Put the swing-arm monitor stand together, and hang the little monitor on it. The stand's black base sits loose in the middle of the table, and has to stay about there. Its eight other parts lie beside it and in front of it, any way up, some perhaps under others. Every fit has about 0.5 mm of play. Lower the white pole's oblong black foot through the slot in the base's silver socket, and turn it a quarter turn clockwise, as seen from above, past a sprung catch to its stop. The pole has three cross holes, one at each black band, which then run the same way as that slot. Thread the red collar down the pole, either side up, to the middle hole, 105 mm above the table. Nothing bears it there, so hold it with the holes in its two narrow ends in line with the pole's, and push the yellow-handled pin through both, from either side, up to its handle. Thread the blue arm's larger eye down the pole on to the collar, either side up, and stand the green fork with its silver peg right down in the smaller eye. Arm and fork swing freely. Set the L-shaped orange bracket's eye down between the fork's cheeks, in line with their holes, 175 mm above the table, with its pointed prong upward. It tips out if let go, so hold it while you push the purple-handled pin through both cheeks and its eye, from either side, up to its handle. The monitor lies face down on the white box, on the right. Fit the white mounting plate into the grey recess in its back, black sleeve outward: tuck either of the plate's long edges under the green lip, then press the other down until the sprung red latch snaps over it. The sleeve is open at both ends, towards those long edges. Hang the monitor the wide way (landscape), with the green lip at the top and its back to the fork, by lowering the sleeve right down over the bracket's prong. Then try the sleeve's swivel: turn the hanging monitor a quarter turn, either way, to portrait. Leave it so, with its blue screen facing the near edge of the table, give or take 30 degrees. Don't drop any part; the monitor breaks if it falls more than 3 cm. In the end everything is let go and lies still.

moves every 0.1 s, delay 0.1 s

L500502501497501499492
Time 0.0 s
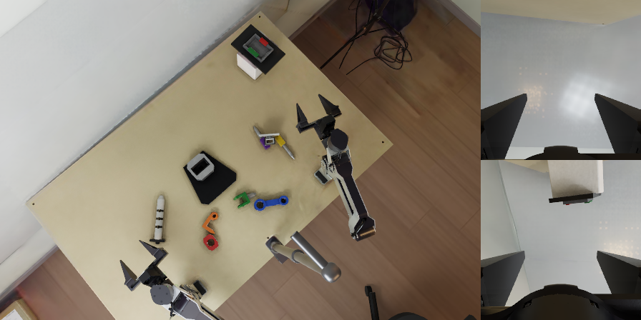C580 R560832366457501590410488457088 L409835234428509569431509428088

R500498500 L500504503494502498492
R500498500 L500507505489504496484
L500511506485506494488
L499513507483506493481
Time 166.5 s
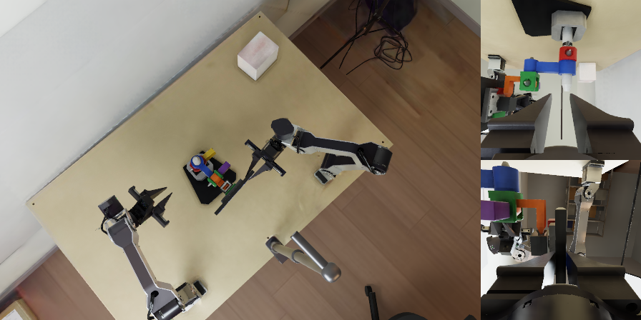C580 R506819292434506425575506435011 L443823282560551562428502569023

R500512500
R500511500499500497490
R501511500
R501512500
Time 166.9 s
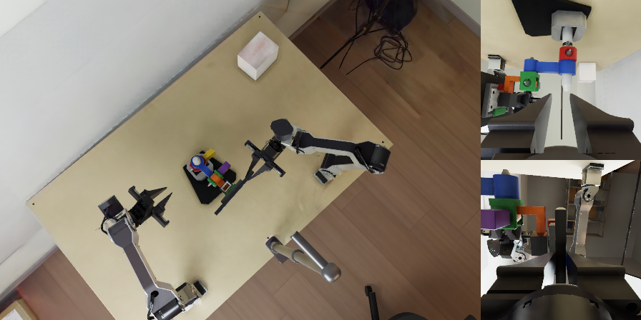C580 R506821292434507425575506435011 L443823282560551562428502569023

R500511500
R500512501
R500513501
R500511501
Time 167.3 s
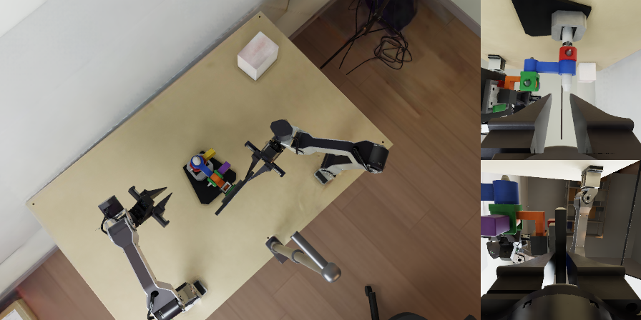C580 R506824292434507425576506435011 L443823282560551562428502569023

R500511500
R500512501
R500512501
R499513501499501497490
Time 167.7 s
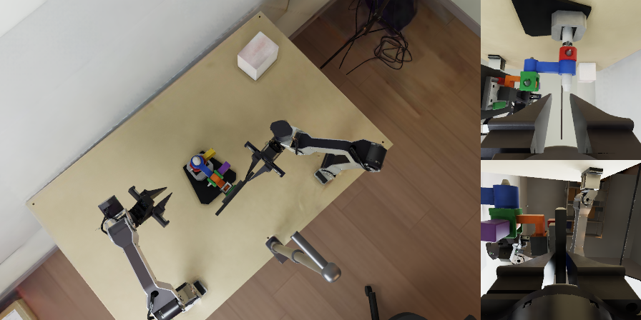C580 R506825292435506424576507435011 L443823282560551562428502569023

R499513502499501497490
R499514501498501496490
R499513500498501496490
R500514500498501496490
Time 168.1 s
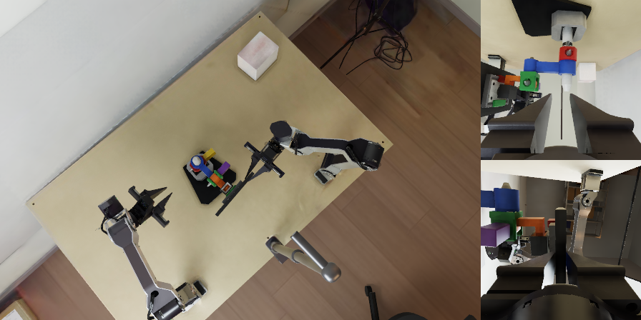C580 R506826292435506424576509436011 L442823282560551562428502569023

R501514500498501495490
R501513500498501495490
R501509500498501496490
R501506500499500497490
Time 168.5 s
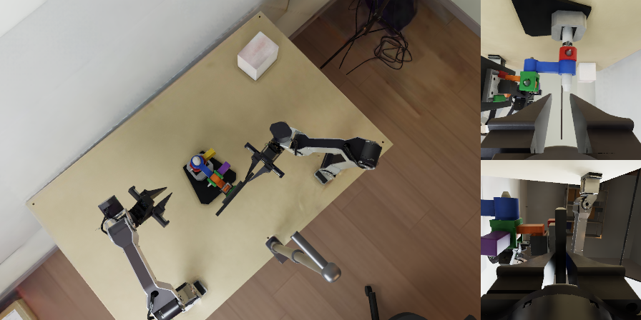C580 R506829292435506424576507435011 L442823282560551562428502569023

R501506500499500497490
R500506500499501497490
R500505500499501497490
R500505500499500497490
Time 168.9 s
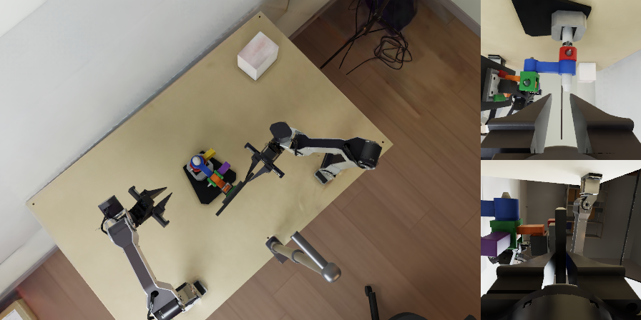C580 R506829292435506425576507435011 L442823282560551562428502569023

R500504500
R500504500
R500503500
R500502500
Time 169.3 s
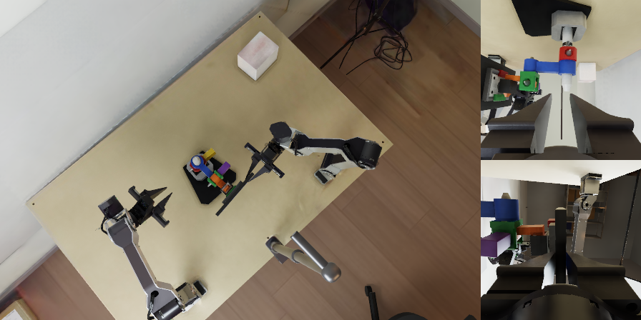C580 R506829292435507424576507435011 L442823282560551562428502569023

R500502500
R500502500
R500500500500500500490
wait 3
R500500501502500502490
R499500502504500504490
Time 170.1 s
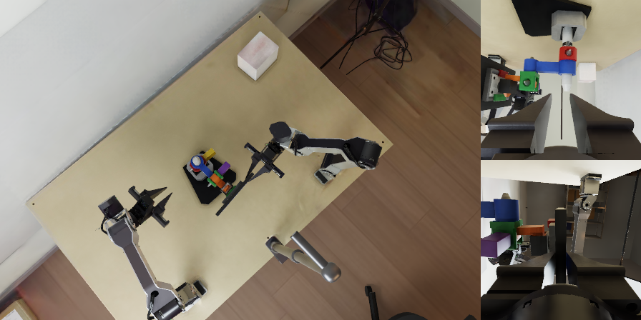C580 R506829292435507424576506435011 L442823282560551562428502569023

R499496501508501498490
R500492500511502493490
R500485500513503490490
R500483499514503490490
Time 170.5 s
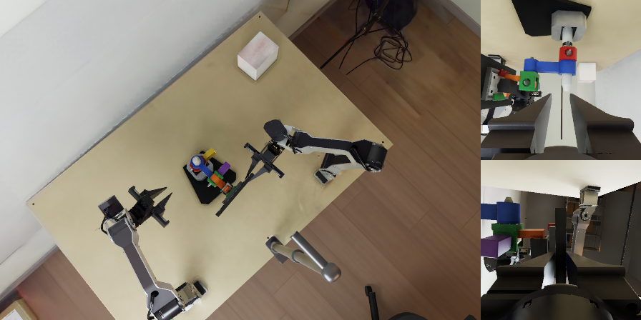C580 R506830292435518426576510436011 L442823282560551562428502569023

R499482498514503490490
R498483498514502491490
R498484498513502492490
R497484497513502492490
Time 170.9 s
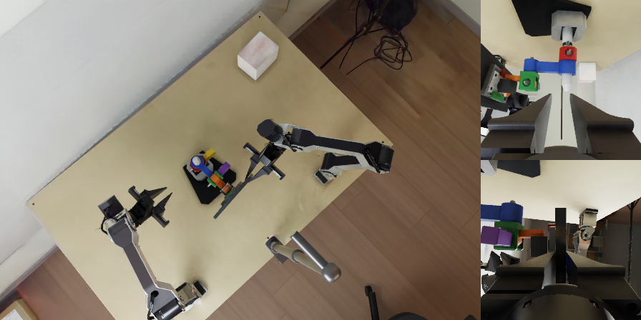C580 R506826291438542434575508435011 L442823282560551562428502569023

R497488498508501496514
R497492499503499500511
R498494500501499503509
R498494500501499504500
